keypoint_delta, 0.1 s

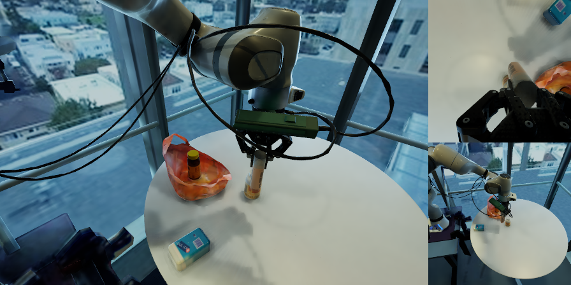R 120 350 438, -2 100 -1, -97 -2 23, 33. Camera 546, 0 55 84, 100 0 0

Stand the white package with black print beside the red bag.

R544516488472499512535501491
